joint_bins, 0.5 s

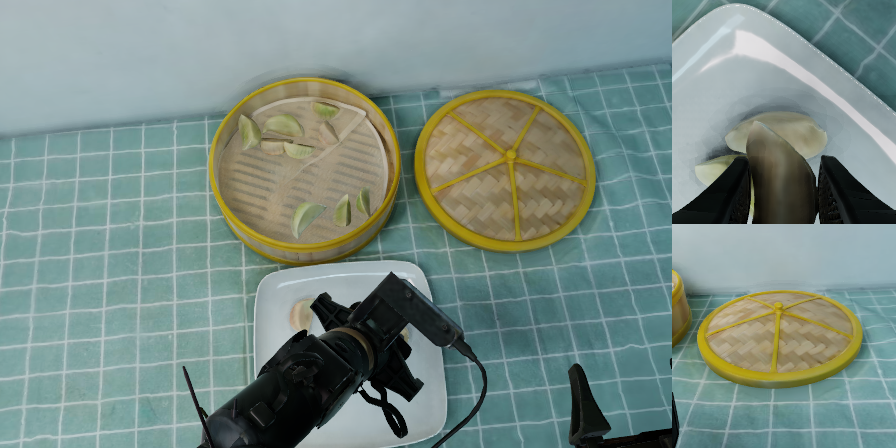R joints -1 -1 3 -9 16 10, 181 -295 168, 97 -2 -22, -2 -100 -1, 99. L joints -52 107 -69 -5 26 4, 271 -66 87, 30 -38 -88, -79 -61 0, 28. Camera 149 8 773, 36 -5 -93, -14 -99 0

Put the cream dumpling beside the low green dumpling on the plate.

128 128 128 128 128 128 255 108 129 151 145 107 103 61
